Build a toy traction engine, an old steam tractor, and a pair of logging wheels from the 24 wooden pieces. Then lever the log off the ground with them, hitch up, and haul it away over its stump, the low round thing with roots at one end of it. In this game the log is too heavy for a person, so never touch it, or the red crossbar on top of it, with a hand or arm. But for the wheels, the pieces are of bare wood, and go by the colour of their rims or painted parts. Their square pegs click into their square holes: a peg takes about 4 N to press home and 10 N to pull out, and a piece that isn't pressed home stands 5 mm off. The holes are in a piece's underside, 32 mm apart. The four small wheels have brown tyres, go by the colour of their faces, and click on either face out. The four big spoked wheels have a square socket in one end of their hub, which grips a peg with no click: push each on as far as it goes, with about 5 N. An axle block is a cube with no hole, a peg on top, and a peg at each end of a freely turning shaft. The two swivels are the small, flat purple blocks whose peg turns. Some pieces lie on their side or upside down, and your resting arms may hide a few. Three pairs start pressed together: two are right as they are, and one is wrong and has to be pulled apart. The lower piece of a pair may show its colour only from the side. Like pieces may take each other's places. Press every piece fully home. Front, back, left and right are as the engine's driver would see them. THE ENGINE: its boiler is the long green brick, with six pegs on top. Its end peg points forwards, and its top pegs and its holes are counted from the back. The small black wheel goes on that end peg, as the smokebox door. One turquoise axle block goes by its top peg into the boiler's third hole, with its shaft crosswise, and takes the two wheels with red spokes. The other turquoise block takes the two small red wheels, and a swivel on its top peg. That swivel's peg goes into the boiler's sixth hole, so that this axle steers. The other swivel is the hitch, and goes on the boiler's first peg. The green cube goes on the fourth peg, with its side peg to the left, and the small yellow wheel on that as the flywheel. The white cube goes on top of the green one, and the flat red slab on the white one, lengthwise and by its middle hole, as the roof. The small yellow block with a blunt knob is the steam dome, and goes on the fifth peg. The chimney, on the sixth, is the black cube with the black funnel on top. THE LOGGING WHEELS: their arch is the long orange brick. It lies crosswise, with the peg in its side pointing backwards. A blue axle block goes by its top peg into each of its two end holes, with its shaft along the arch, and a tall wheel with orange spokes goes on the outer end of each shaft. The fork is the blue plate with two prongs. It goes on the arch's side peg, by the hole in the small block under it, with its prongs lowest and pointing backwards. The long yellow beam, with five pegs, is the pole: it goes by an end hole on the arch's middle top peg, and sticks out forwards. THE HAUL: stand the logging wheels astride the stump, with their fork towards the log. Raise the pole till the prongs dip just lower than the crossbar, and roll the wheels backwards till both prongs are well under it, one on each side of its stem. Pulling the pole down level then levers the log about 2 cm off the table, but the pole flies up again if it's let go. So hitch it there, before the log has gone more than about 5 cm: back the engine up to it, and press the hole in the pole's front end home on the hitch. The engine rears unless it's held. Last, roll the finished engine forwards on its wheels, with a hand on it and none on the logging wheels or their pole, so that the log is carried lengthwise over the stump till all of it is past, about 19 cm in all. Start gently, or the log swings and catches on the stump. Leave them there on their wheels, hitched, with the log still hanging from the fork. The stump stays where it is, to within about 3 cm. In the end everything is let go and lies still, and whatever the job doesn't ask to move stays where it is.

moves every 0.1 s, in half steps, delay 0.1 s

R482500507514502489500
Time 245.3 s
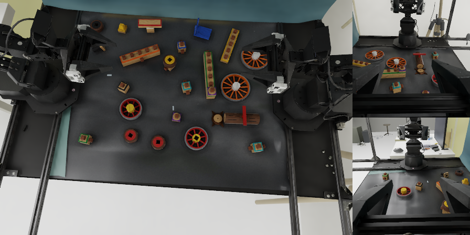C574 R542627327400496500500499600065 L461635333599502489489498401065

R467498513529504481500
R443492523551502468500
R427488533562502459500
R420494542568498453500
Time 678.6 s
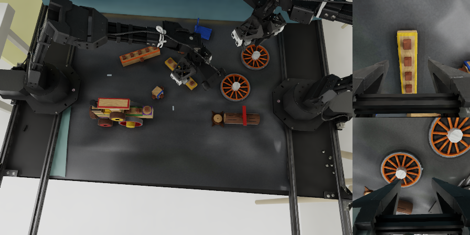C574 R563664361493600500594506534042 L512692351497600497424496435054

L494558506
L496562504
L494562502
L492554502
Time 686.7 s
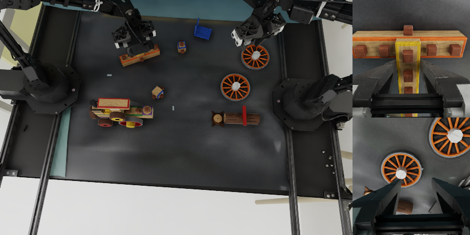C574 R563664361493600500594506534042 L463694383496600499406495465031

L502492502
L504492502
L502492502
L504492502
L504494502
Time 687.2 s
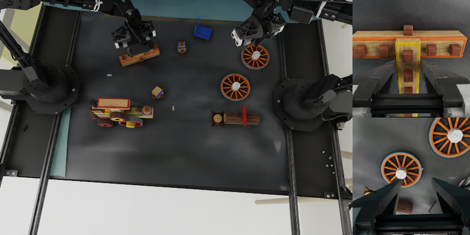C574 R563664361493600500594506534042 L463693383495600498406495465031

L504496502
L504496502
L504496504
L502496502
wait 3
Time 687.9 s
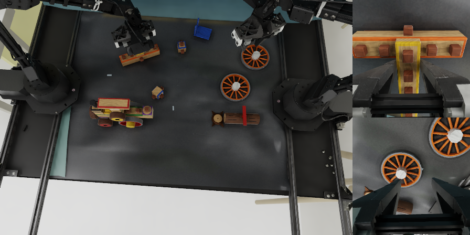C574 R563664361493600500594506534042 L463693383496600499406495465031

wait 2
L500502502492502496490
L498504506486500493490
L496506508480498491490
L494506508478498491490
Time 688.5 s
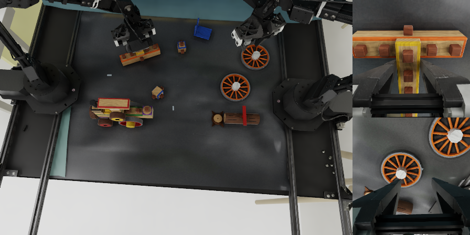C574 R563664361493600500594506534042 L463693384500600492406497467031

L496510506480498493490
L494516502480498497490
L496518500482500497490
L496516500484500497490
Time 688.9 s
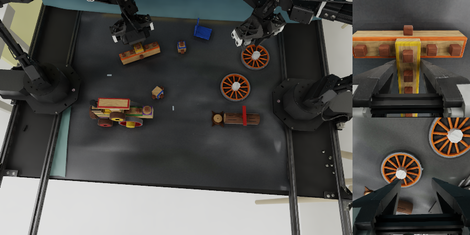C574 R563664361493600500594506534042 L463694385505598481406498467031

L498514500488498499490
L498512496492498502490
L498510494496500502514
L498510494496500502513
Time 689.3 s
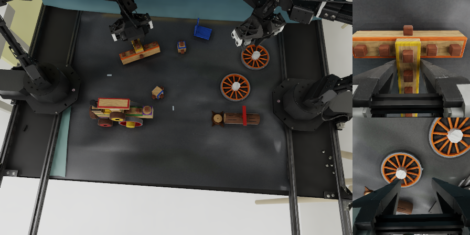C574 R563664361493600500594506534042 L463694386507597478406498466031

L498512494496500504511
L498510496
L498506498
hold
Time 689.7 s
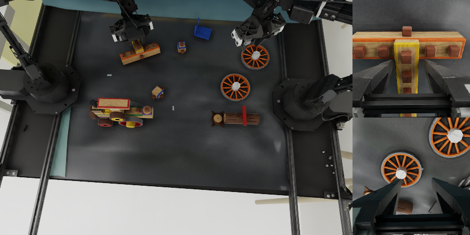C574 R563664361493600500594506534042 L463695385505597476406497466042

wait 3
L496468504
L495436512
L497440514
L497464512
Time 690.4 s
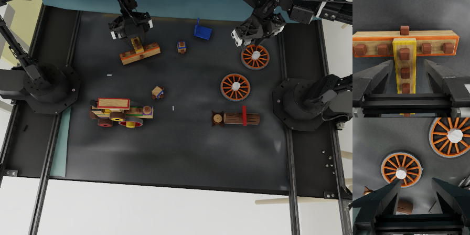C574 R563664361493600500594506534042 L462689386504597475406495467042

L498484508
L500488506
L500488506
L500488506
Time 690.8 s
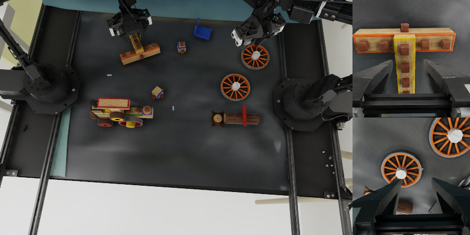C574 R563664361493600500594506534042 L462689386504597475406495467042

L500492506
L500496504
hold
hold
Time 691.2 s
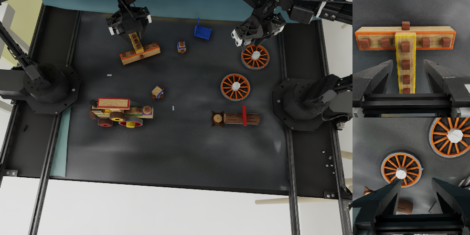C574 R563664361493600500594506534042 L462688387505597476406496466042

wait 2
R501512528510502502523
R502522556520504503523
R510536598536502506513
R517548623548500506500
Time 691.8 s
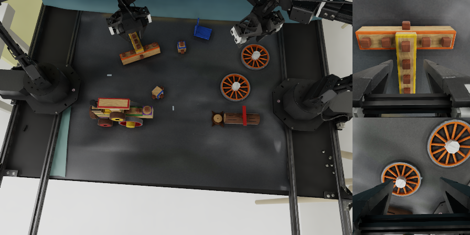C574 R562666370490599511594506534065 L462688387505597476406496466042

R522546641556494508500
R524542643560486507500
R524530643566478507500
R522522637570470507500
